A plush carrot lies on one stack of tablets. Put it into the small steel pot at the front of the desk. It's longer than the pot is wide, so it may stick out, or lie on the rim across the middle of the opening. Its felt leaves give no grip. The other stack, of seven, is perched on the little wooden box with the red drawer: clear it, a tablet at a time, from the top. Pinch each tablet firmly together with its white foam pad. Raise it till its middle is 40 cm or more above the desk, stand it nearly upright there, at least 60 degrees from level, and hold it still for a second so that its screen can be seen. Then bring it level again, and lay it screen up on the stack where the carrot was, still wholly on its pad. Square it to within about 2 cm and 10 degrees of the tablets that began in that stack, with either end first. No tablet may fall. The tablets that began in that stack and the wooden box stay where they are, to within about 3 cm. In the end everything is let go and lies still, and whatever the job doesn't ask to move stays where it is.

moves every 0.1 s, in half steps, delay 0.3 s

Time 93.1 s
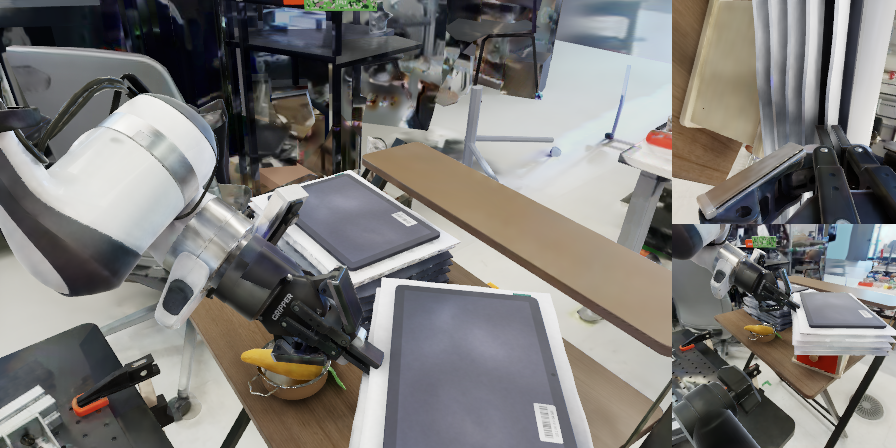C531 R508606354584546471545411493006e412475332

R432492501491504445495
R443496497493504461496
R455498496495504472496
R467498494498504484497
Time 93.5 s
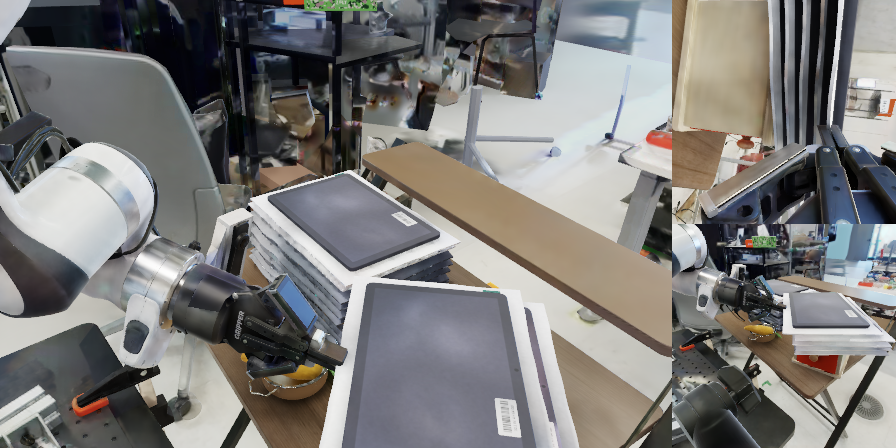C531 R499607356594519470519402497003e411481345

R471496494499506492497
R473494493499506496497
R473494493499506496497
R473494493
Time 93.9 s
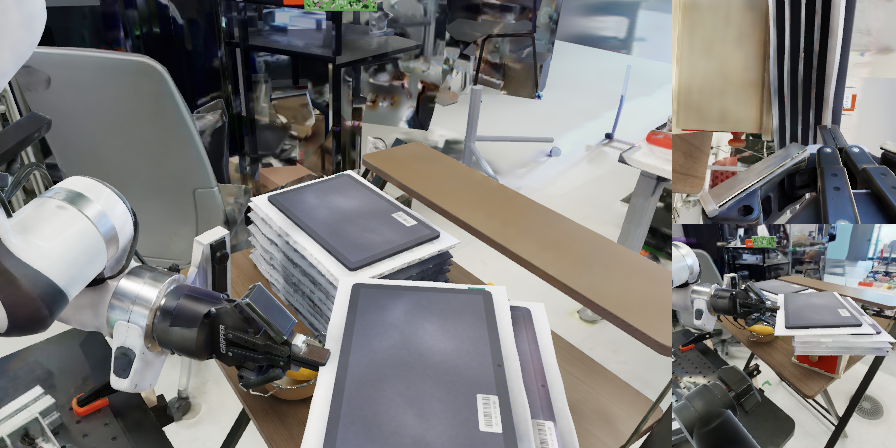C531 R497607356595508470508400499003e410486353

R473494493
R475494493
R477494493
R481496492
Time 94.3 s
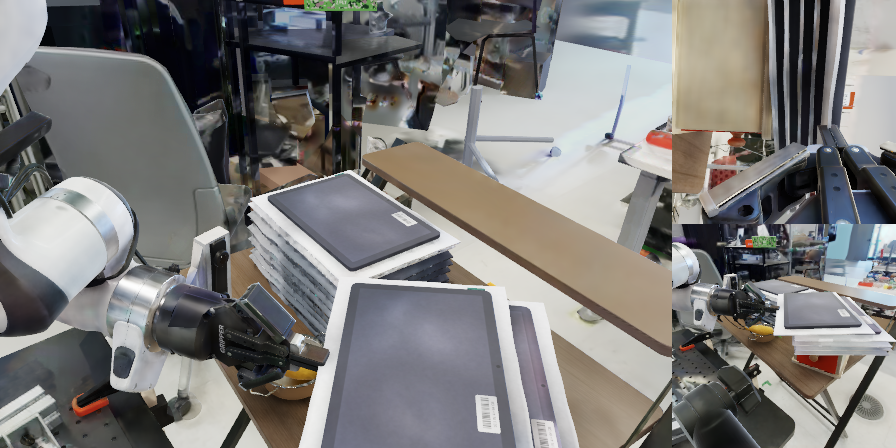C531 R497607356595508469508400499003e410487354

R487496494
R491496493
R493496493
R495496493
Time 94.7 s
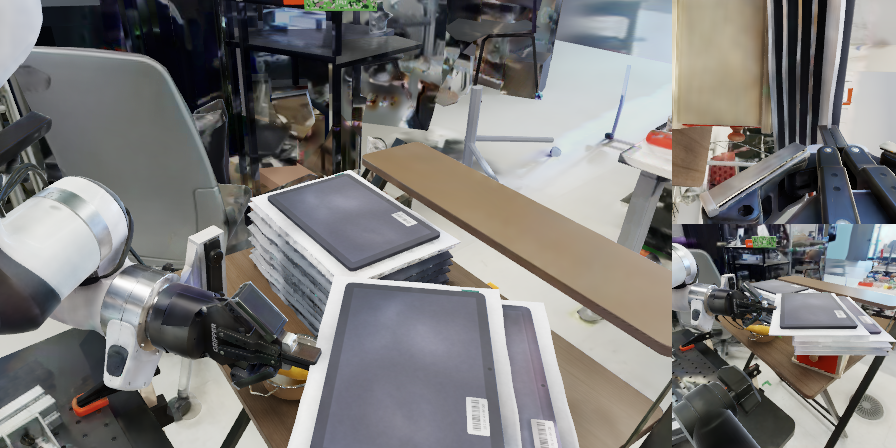C531 R495607356594507468507400499002e409487355

R497496494
R497496494
R499496496
R499496496
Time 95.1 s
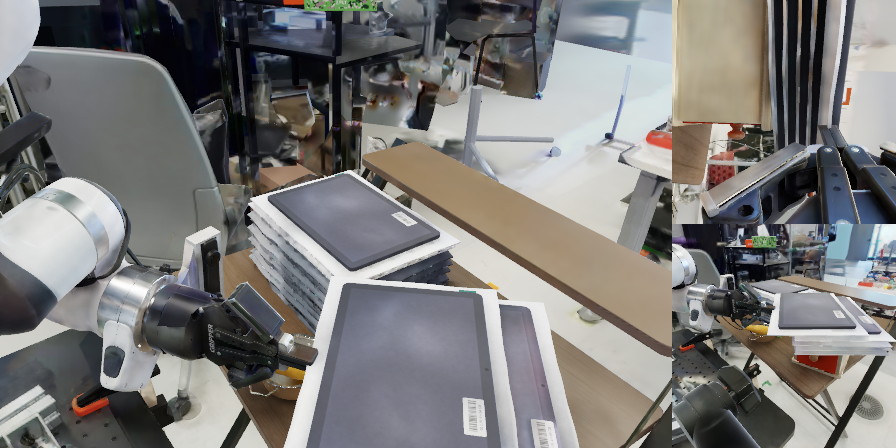C531 R494607356594506468507400499002e409487355

R499496496
R501496496
R502496498
R502496498
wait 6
R504496501502500502540
R506494499502500502540
R512496500502498502538
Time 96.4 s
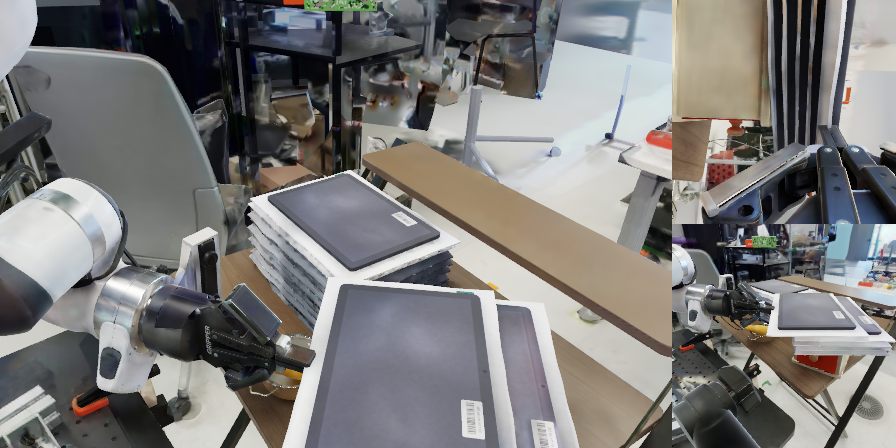C531 R493607355594506468507400499002e409486354

R516500502500496502529
R531506502500494502520
R545510502498492502510
R553510505498490502500
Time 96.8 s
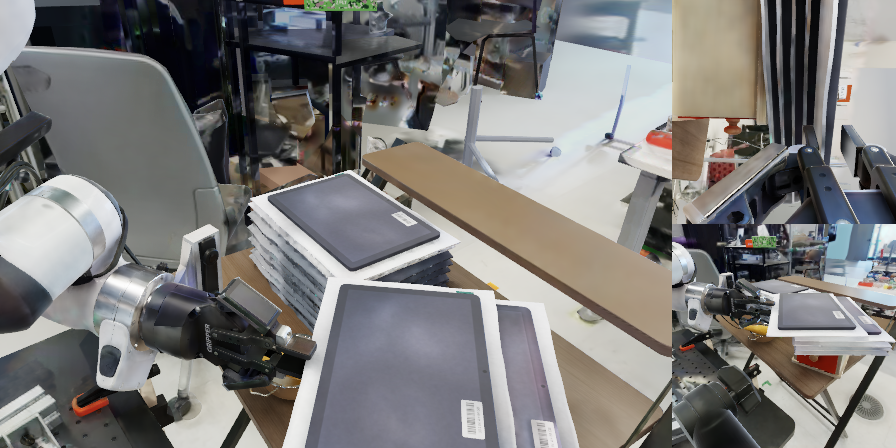C531 R494605354594507466506400498033e409486353

R555508507498488502500
R546508512500490502500
R535508518500490502500
R525508523500492502500
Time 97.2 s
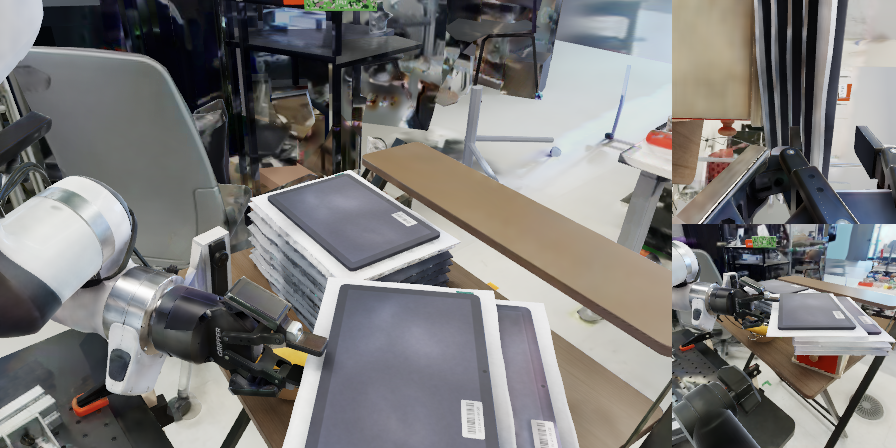C531 R498605352594506467506400499044e410486352

R519506526500490500500
R519506524500492500500
R517506524500492500500
R517506524500492500493
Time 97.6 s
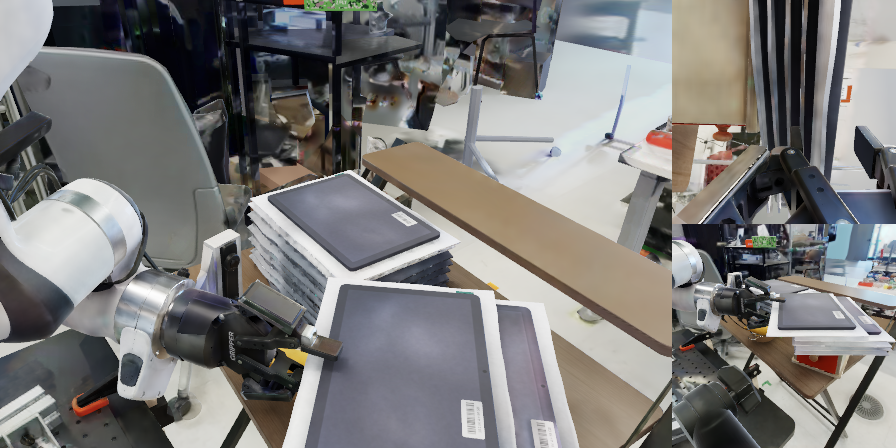C531 R501605351594507467507400499044e411485352

R517506522500492500493
R517506522500492502485
R516506518500492502490
R511506511498496502482
R507504505498498500489
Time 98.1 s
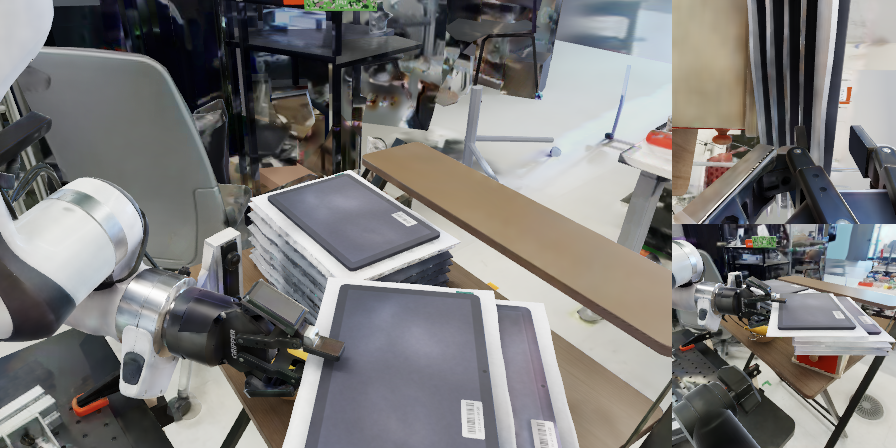C531 R501605352595507469506400498034e411485352

R502504502498498500476
R502500502498500498484
R502494502498500496485
R502494502498500496486
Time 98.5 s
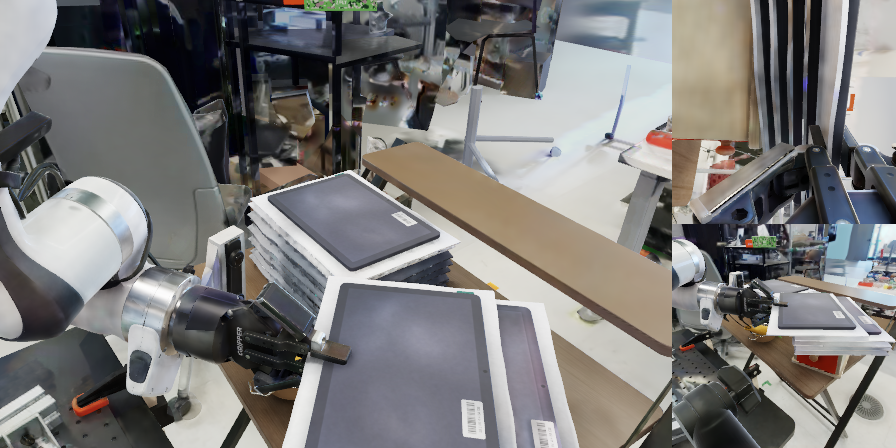C531 R502606354595508471508400498015e412486352

R502488502497500490486
R500480502496500486490
R503452512495496474490
R503426520493494465490
